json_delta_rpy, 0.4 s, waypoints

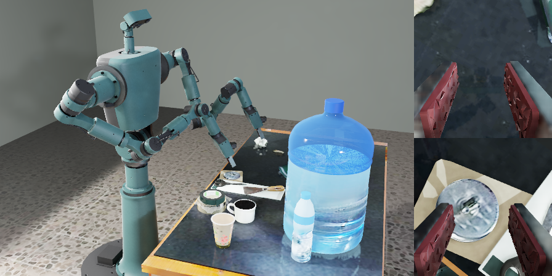R 406 113 80, 36 28 -89, 61 -80 -1, 33. L 481 335 139, 38 20 -91, 48 -88 1, 28. Camera 948 -1674 871, -32 88 -34, 94 34 0

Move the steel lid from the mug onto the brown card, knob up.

{"right": {"position": {"x": 39.4, "y": -135.0, "z": 50.9}, "rotation": {"roll": -1.4, "pitch": 1.3, "yaw": -6.9}}, "left": {"position": {"x": 0.1, "y": -0.1, "z": 0.2}}}
